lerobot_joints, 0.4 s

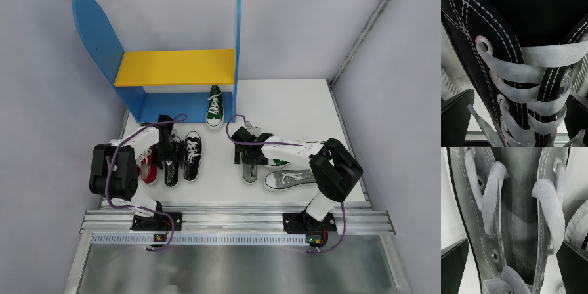R joints 45 99 60 -34 19 45, 259 -85 25, 41 -3 -91, -4 -100 2, 86. L joints -8 94 56 -50 -1 -9, 238 270 26, 3 0 -100, 5 -100 0, 86. Camera -110 24 859, 47 3 -88, 0 -100 -3
{"right_j1.pos": 45.2, "right_j2.pos": 99.3, "right_j3.pos": 60.1, "right_j4.pos": -33.5, "right_j5.pos": 19.0, "right_j6.pos": 44.7, "right_grip.pos": 99, "left_j1.pos": -7.6, "left_j2.pos": 94.1, "left_j3.pos": 55.5, "left_j4.pos": -50.0, "left_j5.pos": -1.0, "left_j6.pos": -9.4, "left_grip.pos": 99}

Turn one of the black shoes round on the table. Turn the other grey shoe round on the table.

{"right_j1.pos": 45.0, "right_j2.pos": 99.6, "right_j3.pos": 60.2, "right_j4.pos": -33.0, "right_j5.pos": 18.7, "right_j6.pos": 44.6, "right_grip.pos": 100, "left_j1.pos": -7.8, "left_j2.pos": 95.3, "left_j3.pos": 55.4, "left_j4.pos": -49.0, "left_j5.pos": -1.3, "left_j6.pos": -9.5, "left_grip.pos": 100}
